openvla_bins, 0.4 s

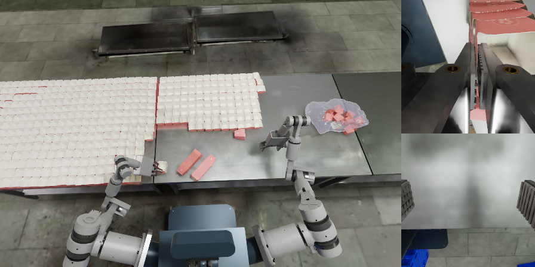R 408 95 1203, 2 47 88, 100 -3 0, 81. L -237 216 1182, 37 31 88, 12 -95 29, 2. Camera 1256, -1 -43 -90

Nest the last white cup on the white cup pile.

128 128 128 128 128 128 255 128 129 130 130 127 128 95
